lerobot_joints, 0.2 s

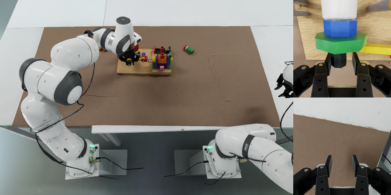R joints 6 -41 -49 -146 -33 113 60, 268 -707 143, 0 -1 -100, -99 -17 0, 42. L joints -46 13 10 -114 -2 127 -27, 517 130 76, -2 1 -100, -3 -100 -1, 40. Camera -179 1 1049, 42 2 -91, 0 -100 -2
{"right_j1.pos": 5.5, "right_j2.pos": -40.9, "right_j3.pos": -49.0, "right_j4.pos": -146.4, "right_j5.pos": -33.0, "right_j6.pos": 113.0, "right_j7.pos": 60.3, "right_grip.pos": 48, "left_j1.pos": -45.5, "left_j2.pos": 12.7, "left_j3.pos": 10.0, "left_j4.pos": -113.8, "left_j5.pos": -2.3, "left_j6.pos": 126.7, "left_j7.pos": -27.2, "left_grip.pos": 45}

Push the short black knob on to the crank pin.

{"right_j1.pos": 5.5, "right_j2.pos": -40.9, "right_j3.pos": -49.0, "right_j4.pos": -146.4, "right_j5.pos": -33.0, "right_j6.pos": 113.0, "right_j7.pos": 60.3, "right_grip.pos": 48, "left_j1.pos": -45.5, "left_j2.pos": 11.6, "left_j3.pos": 10.1, "left_j4.pos": -113.4, "left_j5.pos": -2.3, "left_j6.pos": 125.5, "left_j7.pos": -26.7, "left_grip.pos": 45}
